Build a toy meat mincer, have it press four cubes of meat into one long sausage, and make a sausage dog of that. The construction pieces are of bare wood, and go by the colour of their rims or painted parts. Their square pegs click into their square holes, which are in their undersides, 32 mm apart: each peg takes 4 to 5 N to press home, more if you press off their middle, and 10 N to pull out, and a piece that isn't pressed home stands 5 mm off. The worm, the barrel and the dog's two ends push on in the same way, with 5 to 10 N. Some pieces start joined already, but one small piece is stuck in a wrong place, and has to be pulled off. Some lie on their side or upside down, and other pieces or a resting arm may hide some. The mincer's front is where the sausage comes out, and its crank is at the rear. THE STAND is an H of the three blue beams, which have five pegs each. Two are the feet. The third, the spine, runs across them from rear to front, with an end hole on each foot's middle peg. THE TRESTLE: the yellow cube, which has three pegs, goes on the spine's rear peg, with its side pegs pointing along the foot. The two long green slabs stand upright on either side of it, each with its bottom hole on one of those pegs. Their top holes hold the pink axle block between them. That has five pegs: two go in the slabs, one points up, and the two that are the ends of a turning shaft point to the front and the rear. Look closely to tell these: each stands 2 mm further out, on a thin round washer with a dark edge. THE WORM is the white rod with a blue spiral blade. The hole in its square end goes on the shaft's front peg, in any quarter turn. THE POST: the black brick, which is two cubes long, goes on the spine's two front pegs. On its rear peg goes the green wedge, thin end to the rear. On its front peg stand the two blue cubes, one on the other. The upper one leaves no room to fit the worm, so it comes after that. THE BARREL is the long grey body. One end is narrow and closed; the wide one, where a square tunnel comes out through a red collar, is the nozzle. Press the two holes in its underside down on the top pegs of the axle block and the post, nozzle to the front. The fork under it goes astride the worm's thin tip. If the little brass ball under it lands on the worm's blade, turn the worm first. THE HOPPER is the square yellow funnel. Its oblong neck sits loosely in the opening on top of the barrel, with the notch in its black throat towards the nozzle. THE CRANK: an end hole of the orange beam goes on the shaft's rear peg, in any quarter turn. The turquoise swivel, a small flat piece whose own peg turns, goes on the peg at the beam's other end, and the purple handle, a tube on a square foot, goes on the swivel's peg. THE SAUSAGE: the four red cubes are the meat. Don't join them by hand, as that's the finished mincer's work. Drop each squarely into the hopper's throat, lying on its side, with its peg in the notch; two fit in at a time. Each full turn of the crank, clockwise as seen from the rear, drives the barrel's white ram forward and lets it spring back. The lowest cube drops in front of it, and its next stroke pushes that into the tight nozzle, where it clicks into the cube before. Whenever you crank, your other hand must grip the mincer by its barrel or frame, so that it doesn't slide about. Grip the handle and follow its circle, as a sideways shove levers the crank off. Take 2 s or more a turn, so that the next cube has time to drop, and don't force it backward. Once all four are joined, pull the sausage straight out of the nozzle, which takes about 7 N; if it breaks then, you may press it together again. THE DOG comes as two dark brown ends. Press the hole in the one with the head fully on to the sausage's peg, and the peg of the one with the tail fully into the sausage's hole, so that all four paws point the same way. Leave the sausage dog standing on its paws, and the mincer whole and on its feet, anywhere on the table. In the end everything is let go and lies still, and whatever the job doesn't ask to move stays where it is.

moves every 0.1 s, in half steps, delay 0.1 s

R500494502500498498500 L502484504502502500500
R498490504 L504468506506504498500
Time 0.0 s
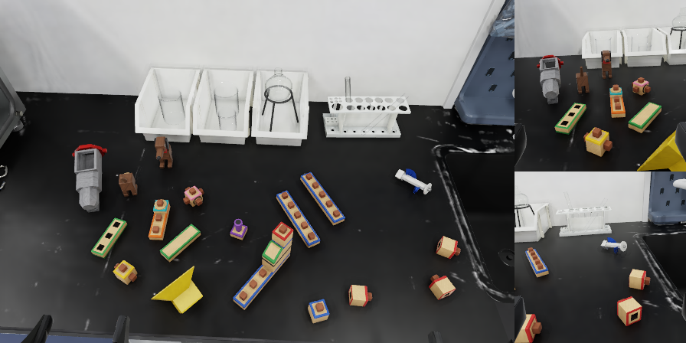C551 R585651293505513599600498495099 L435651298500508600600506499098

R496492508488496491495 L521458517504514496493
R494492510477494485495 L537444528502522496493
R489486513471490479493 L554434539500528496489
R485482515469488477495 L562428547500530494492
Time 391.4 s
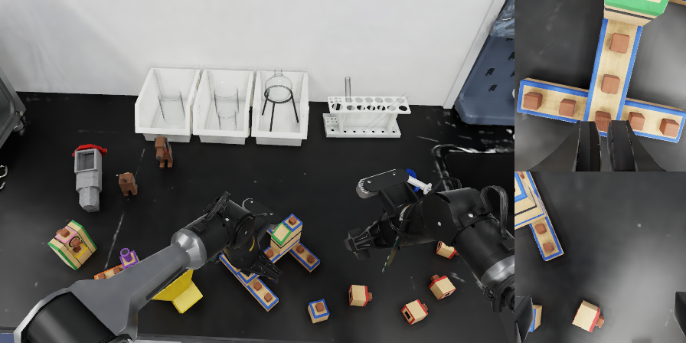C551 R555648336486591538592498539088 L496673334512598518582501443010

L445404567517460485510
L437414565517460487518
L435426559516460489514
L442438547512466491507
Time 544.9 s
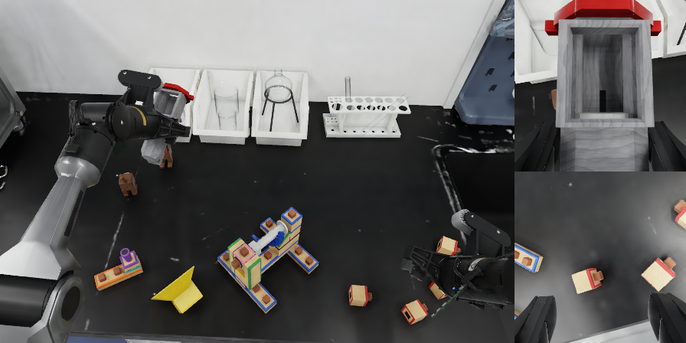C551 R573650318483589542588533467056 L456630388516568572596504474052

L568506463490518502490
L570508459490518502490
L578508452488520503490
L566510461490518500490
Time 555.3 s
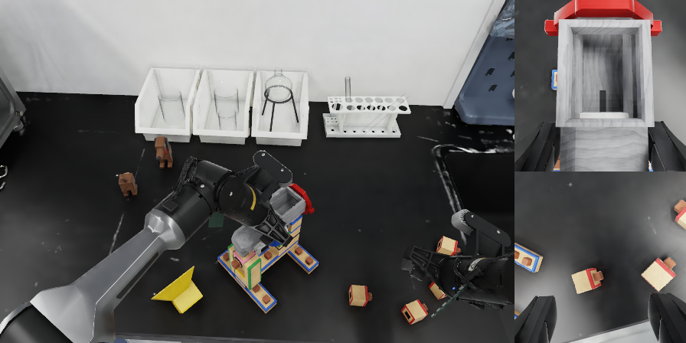C551 R573650318483589542588533467056 L507649342537587533567499426052

L500512500
L500514500
L502510500
L502506500
L502506500
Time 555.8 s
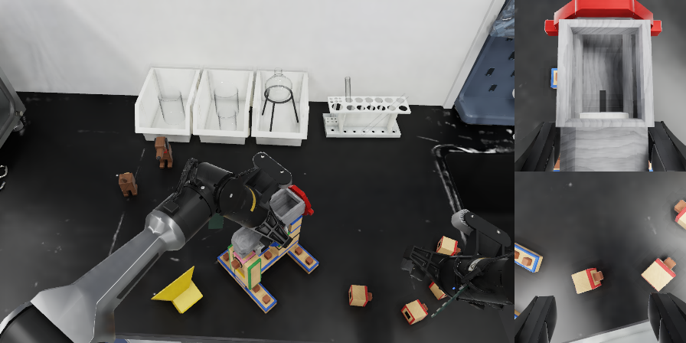C551 R573650318483589542588533467056 L507650342536587532567499426052

L502506500
L502506500
L502504500
L502504500
L502504500
L502504500
L502504500
L502504500
L502504500
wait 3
L500498502
L500492502
L500488500
L502482498
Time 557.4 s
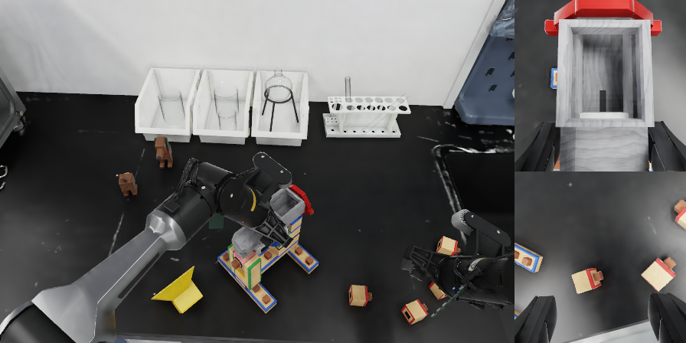C551 R573650318483589542588533467056 L507649342537587533568499426052

L502490498
L502496498
L500504498
L500508498
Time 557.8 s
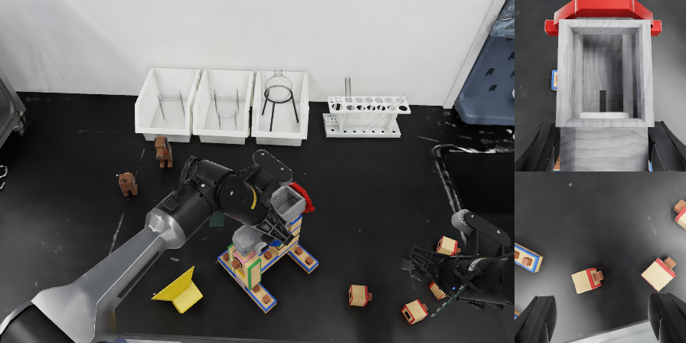C551 R573650318483589542588533467056 L507649342537587533568499427052

L500508498
L498510500
L498508500
L500506500
L500504500
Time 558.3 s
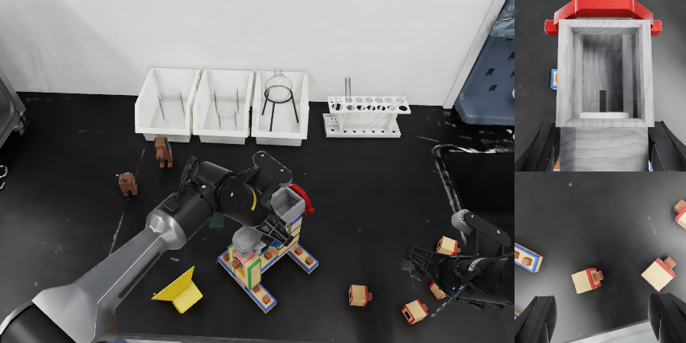C551 R573650318483589542588533467056 L507649342537587533568499427052

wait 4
L500498498
L498492498
L500488498
L500484496
L500488496500502502490
L500494496
L498498498
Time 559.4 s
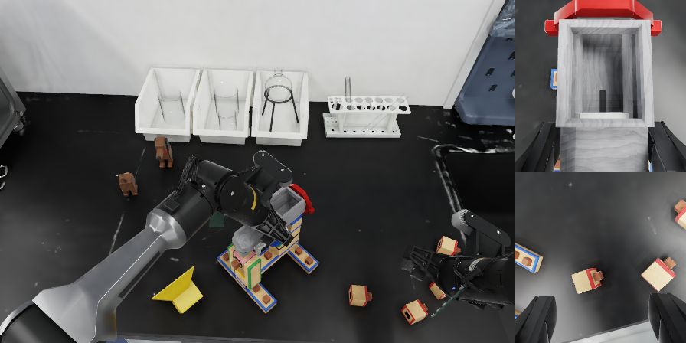C551 R573650318483589542588533467056 L507649342536587532568499426052

L498502498
L498504498
L498506498
hold
hold
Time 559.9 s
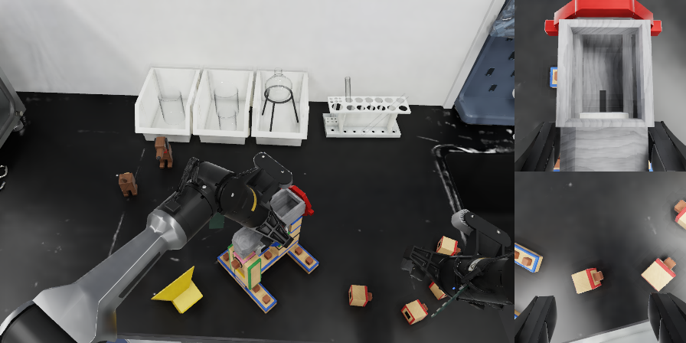C551 R573650318483589542588533467056 L507650342536588532568499426052

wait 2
L500500500
L502502500
L504502502
L506502502
L502502504498498500490
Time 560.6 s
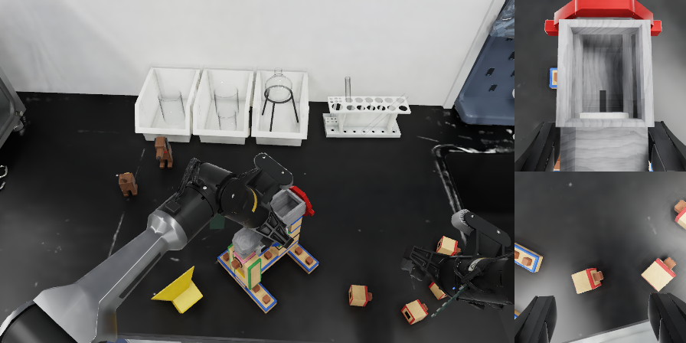C551 R573650318483589542588533467056 L507651342536588532567499426052

L498500506
L496500504
L494500502
L496500500498500500490
L496500496498502500490
L496500494
L498502492
L500502492
L504498494
L504498496498498500490
L504498498498496500490
L504498500
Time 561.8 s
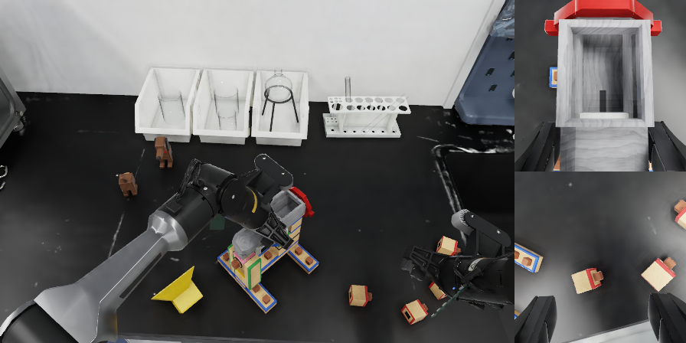C551 R573650318483589542588533467056 L507651342536588532567499426052

L502498502498500500490
L502498502
L500500500
hold
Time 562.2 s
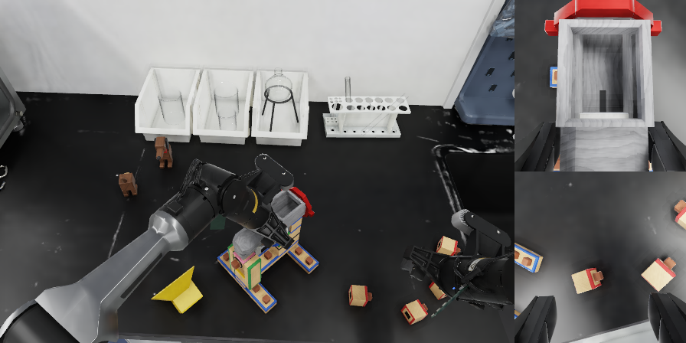C551 R573650318483589542588533467056 L507651342535588532567500426052

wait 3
L500504498
L500508496496500502490
L498516494494500502490
L494522490492500504490
L491530488490502506490
L491536486488502509490
L489544482486502509490
L487550481484502511490
L485556479483502513490
L483560477481500513490
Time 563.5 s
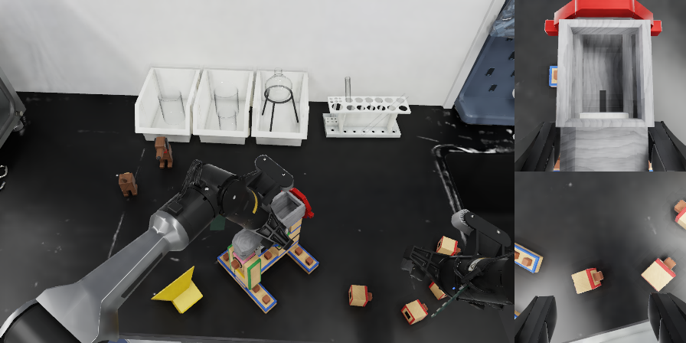C551 R573650318483589542588533467056 L507652342535588531567500426052

L481566475479502515490
L479574471477502517490
L477578469475502519490
L474584467475502519490
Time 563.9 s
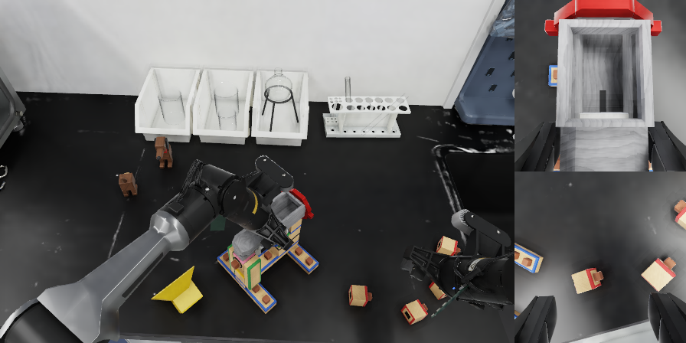C551 R573650318483589542588533467056 L507652342535588531567499426052

L472590465473502521490
L470598461471502523490
L468604459467502526490
L464610458465502526490
L462618456463502528490
L462622454463502530490
L460630452461502530490
L460630452461502530490
L458636450459502532490
L457634448459502532490
L458632450459502532490
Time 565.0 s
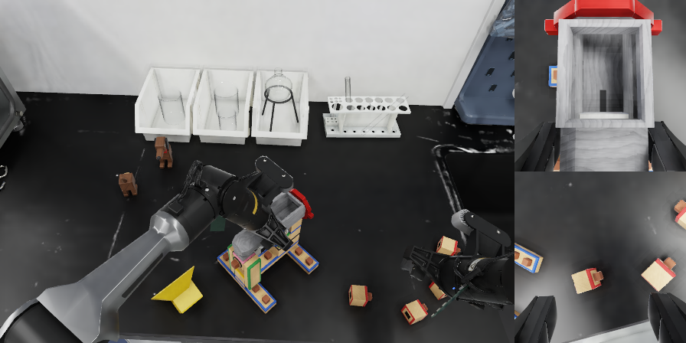C551 R573650318483589542588533467056 L507652342535588531567500425052

L458632450459502532490
L458632450459502532490
L458632450459502532490
L458632450459502532490
L458632450459502532490
L458632450459502532490
L458632450459502532490
L458632450459502532490
L458632450459502532490
L458632450459502532490
L458632450459502532490
L500500500500500500490
hold
L496520494494500504490
L496520494494500504490
L494520494494500504490
L494520494494500504490
L494520494494500504525
L496520494494500504525
L496520494494500504520
L496518494494500504500
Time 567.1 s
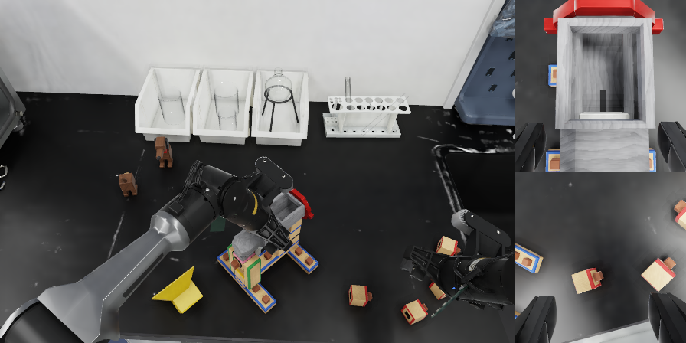C551 R573650318483589542588533467056 L507653342535589531567500425075

L496516494494500504500
L496514494
L494512494
L494508494
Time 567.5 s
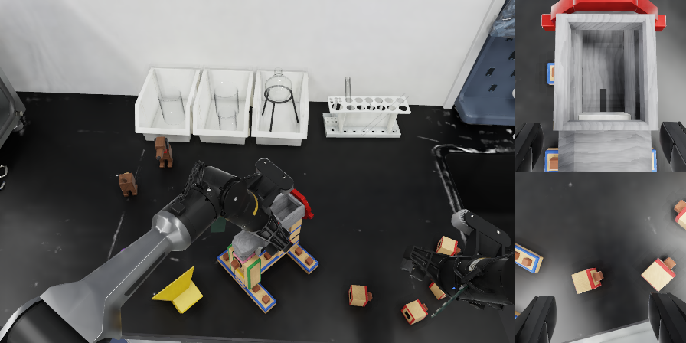C551 R573650318483589542588533467056 L507654342535589530567499425075

L496506494
L492498490
L489488488
L483472483
L479452479
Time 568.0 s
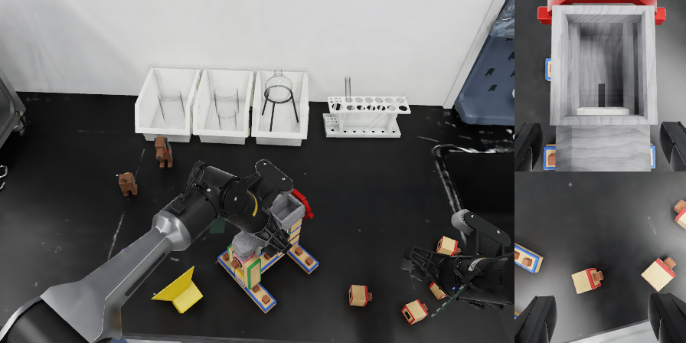C551 R573650318483589542588533467056 L506654340533590528566499425075

L477442479
L475442481
L477458485
L481470489
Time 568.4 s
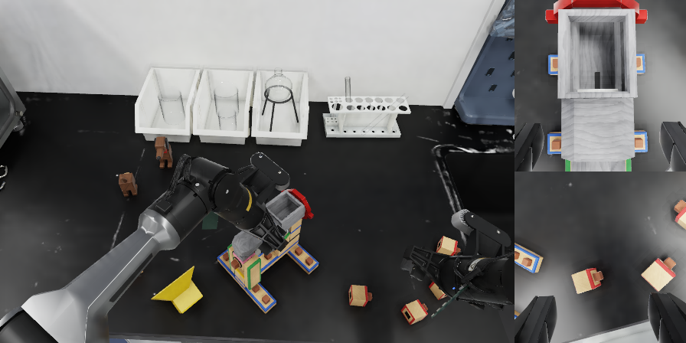C551 R573650318483589542588533467056 L504645338534590528566499425075

L486482493
L490490496
L492492498
L492494498
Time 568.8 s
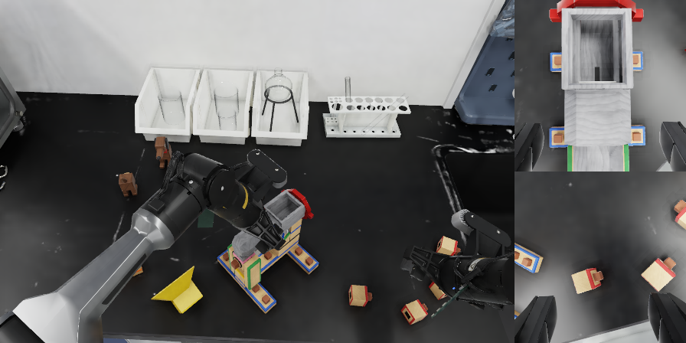C551 R573650318483589542588533467056 L503644337534590528566499425075

L492494498
L492494498
L492494498
L492494498
L492494498
L492494498
L492496498
L496496498
L496498500
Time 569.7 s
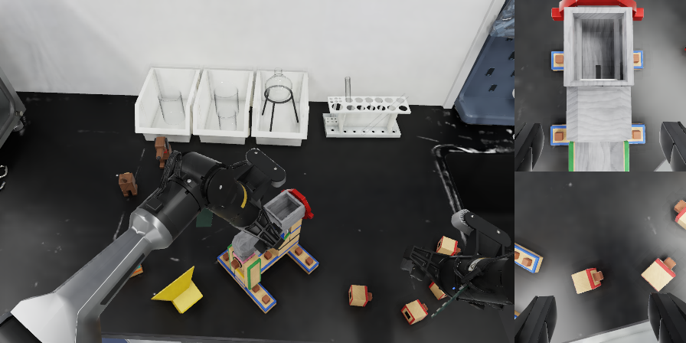C551 R573650318483589542588533467056 L503643337534590528566499425075

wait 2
L500496500502500500500
L502486502504500498500
L502482504506500496500
L502486502506500496500
L502492502
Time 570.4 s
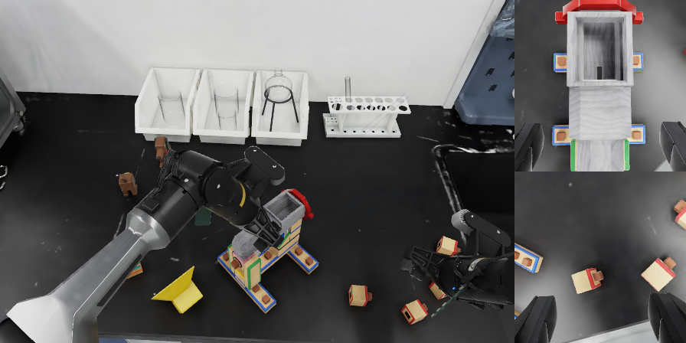C551 R573650318483589542588533467056 L502641337535589530566499425075

L502498504
L502502504
L502504504
L502504504
L504504504
L504504502
L502504502
L502504502
L504504502
L502504502
L502506502
L504506502
L498498506502500496500
L492492510502502494500
L469480519503506488489
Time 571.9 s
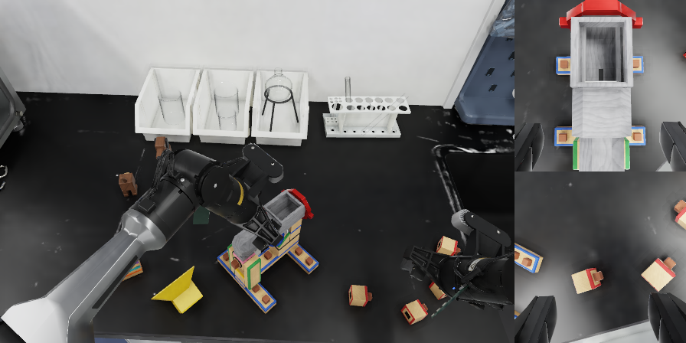C551 R573650318483589542588533467056 L501640338536588531567499426075

L449472524507510484489
L451476520507510486495
L446490509503508488487
L438504501501508488488
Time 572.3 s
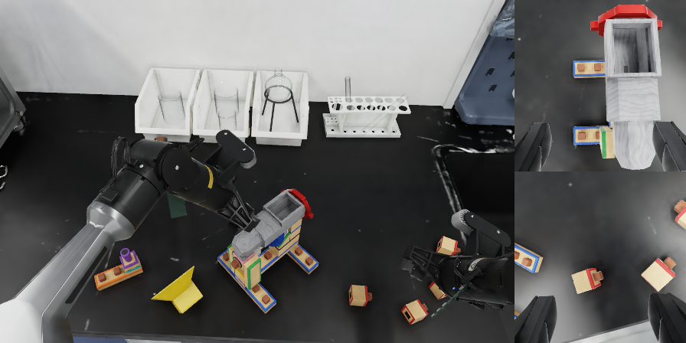C551 R573650318483589542588533467056 L492635342543584533564497423059

L430512495499510486494
L452510498499508488500
L457520488497506488488
L455530476493506486488
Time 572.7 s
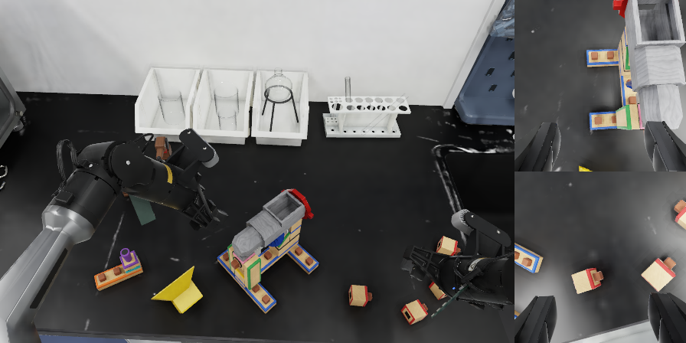C551 R573650318483589542588533467056 L480635341547582532562495422048

L444540469493506482494
L459532478493506484500
L465536472495504482492
L464542464493502480492
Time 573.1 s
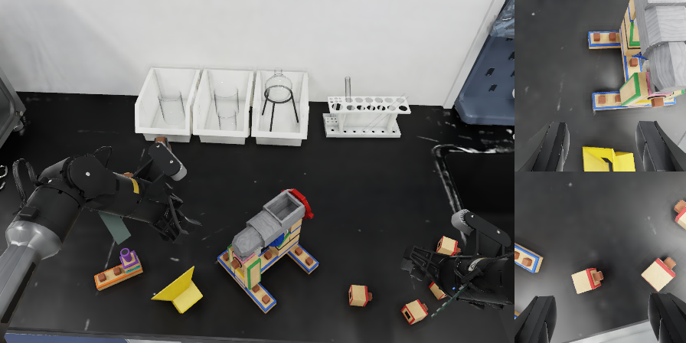C551 R573650318483589542588533467056 L469640337552580531560491421039

L458550456493502478500
L475536471493500482500
L481540469493500480500
L482550461491496476500
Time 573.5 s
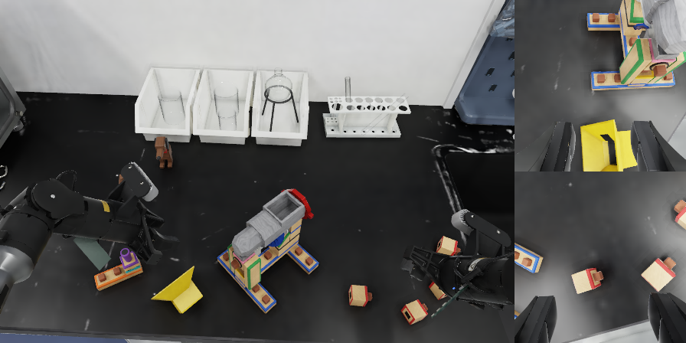C551 R573650318483589542588533467056 L461645331556577531561487422035

L476560451489496475500
L484568449487494473500
L494566450485496473500
L504560456485496473500
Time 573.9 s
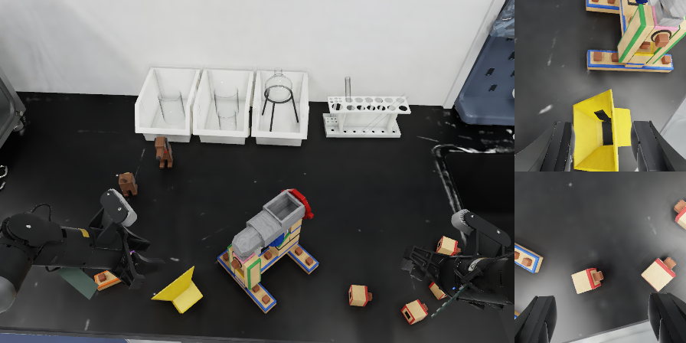C551 R573650318483589542588533467056 L454655324560573532564481425035

L508550464487496475500
L519542469487498475500
L523536473487498477500
L527530477487500477500
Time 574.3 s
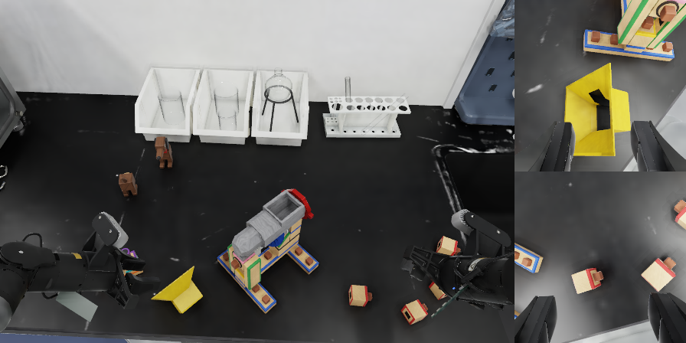C551 R573650318483589542588533467056 L453661319562571532565476428035

L527526479487500479500
L527524481487500479500
L527524481485500479500
L527522481485502479500
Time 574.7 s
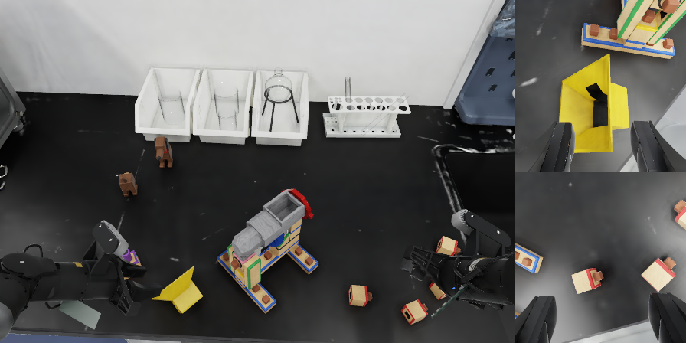C551 R573650318483589542588533467056 L453664318563570533566474429035

L529522483485502479500
L531524484485502479500
L531520486485502479500
L529516487487504481500
